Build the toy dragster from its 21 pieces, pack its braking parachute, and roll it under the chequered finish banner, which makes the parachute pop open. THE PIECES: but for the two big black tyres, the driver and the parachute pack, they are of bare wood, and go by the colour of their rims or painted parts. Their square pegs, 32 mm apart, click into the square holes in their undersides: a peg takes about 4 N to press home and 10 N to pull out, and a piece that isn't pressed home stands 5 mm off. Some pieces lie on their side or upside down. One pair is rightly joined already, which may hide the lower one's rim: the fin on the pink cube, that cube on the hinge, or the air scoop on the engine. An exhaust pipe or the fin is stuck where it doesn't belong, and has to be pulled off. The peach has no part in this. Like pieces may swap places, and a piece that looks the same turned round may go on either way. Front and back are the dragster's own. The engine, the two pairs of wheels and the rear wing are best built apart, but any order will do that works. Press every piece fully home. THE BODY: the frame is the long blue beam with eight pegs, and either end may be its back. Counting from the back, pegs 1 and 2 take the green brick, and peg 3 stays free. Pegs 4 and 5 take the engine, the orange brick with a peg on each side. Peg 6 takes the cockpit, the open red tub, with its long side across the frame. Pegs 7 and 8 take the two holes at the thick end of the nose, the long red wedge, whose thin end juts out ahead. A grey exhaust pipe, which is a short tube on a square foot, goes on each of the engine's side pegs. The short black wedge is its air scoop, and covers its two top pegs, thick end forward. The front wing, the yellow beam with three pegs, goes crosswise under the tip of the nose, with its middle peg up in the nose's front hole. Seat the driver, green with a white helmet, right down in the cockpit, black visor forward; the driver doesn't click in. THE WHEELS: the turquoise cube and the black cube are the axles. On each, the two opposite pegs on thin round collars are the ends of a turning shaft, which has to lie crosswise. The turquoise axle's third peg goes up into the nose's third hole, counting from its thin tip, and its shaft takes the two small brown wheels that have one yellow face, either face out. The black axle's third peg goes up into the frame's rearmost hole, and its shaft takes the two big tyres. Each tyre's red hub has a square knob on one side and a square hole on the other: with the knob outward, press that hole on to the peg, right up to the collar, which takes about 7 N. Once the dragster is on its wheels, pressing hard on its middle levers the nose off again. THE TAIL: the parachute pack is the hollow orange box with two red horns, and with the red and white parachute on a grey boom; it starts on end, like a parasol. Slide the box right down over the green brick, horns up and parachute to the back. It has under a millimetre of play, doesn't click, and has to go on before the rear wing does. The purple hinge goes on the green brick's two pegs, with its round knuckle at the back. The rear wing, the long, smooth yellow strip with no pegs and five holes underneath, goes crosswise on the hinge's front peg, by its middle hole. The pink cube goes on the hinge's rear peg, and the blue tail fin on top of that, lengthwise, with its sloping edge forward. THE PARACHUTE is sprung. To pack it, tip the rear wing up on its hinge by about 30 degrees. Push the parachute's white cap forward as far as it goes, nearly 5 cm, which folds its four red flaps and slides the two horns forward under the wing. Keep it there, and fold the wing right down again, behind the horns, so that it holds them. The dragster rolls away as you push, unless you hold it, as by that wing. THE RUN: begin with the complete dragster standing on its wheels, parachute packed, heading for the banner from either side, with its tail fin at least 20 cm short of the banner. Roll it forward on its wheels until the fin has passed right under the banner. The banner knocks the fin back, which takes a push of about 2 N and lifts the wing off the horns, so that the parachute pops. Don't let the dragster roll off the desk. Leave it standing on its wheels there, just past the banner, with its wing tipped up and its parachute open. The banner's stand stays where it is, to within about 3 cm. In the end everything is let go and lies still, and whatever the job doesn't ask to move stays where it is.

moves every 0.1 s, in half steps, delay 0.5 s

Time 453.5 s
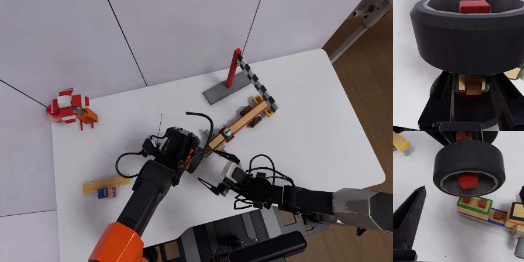C574 R504663267418534547551503586091 L486670278509592539551462577031

R491516505495500497500
R484530509492498492500
R475530515494498493500
R471520523
R480512518
R482510517
R484508517
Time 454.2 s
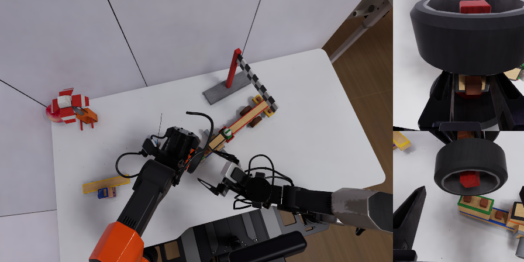C574 R503664266418535545550504587091 L486670278508592539551462577031

R482506517
R489506511
R491504511
R489504511
R487504514
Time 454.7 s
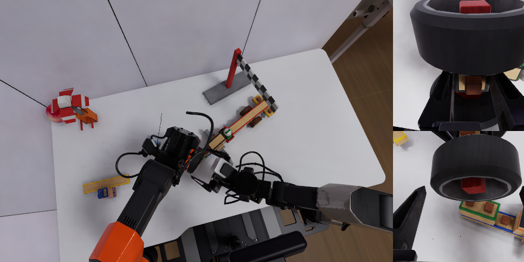C574 R498668269419538544549504587091 L486670278508592539551462577031

R489504513
R494498510501502502479
R498492509501502502479
R499492504501500502484
R500492506501500504484
